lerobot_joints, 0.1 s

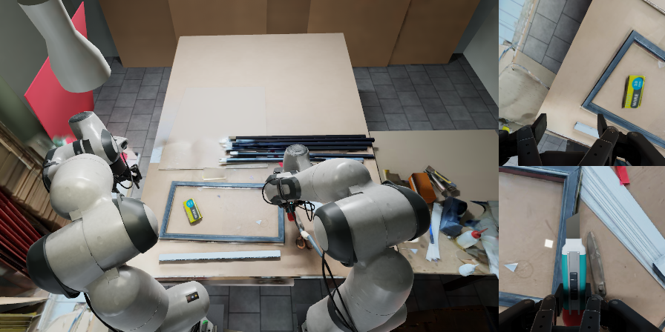R joints 14 10 -1 -141 2 142 4, 431 -145 93, -14 -2 -99, 12 -99 0, 31. L joints 24 3 4 -121 0 114 1, 443 482 251, -16 -7 -98, 44 -90 0, 69. Camera -87 2 1205, 55 2 -83, 0 -100 -2
{"right_j1.pos": 14.4, "right_j2.pos": 9.6, "right_j3.pos": -1.0, "right_j4.pos": -140.7, "right_j5.pos": 1.6, "right_j6.pos": 142.1, "right_j7.pos": 4.3, "right_grip.pos": 34, "left_j1.pos": 23.7, "left_j2.pos": 3.1, "left_j3.pos": 3.6, "left_j4.pos": -121.1, "left_j5.pos": 0.3, "left_j6.pos": 113.8, "left_j7.pos": 0.6, "left_grip.pos": 78}

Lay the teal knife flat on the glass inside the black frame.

{"right_j1.pos": 18.5, "right_j2.pos": 13.5, "right_j3.pos": 2.3, "right_j4.pos": -135.1, "right_j5.pos": 1.9, "right_j6.pos": 140.5, "right_j7.pos": 9.9, "right_grip.pos": 0, "left_j1.pos": 23.8, "left_j2.pos": 3.0, "left_j3.pos": 3.6, "left_j4.pos": -121.1, "left_j5.pos": 0.2, "left_j6.pos": 113.8, "left_j7.pos": 0.7, "left_grip.pos": 77}
